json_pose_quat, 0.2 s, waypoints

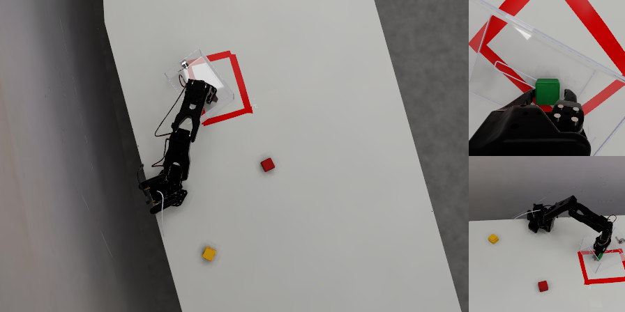R 173 200 26, 4 6 -100, 64 -77 -2, 38. Camera 137 -77 1324, 3 7 -100, 92 -40 0
{"arm": {"position": [0.173, 0.200, 0.026], "rotation": [0.020, -0.940, -0.339, -0.031], "gripper": 0.038}}

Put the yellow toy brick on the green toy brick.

{"arm": {"position": [0.171, 0.202, 0.029], "rotation": [0.020, -0.938, -0.344, -0.031], "gripper": 0.043}}
